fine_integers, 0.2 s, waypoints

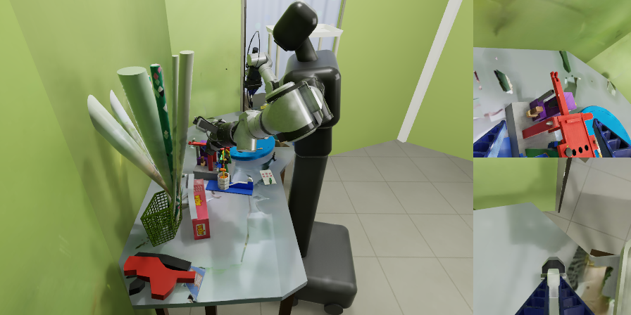R 323 -654 159, 22 -35 -91, -84 -54 0, 10. L 379 173 298, 72 -53 -44, -21 -78 59, 81. Camera 58 1124 886, 17 -81 -57, -98 -20 0
32319,-65372,15907,25328,-13906,5435,999,37865,17312,29800,22183,953,10808,8146

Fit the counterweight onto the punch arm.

32525,-65500,16821,25280,-13853,5566,0,37869,17329,29805,22189,949,10815,8224
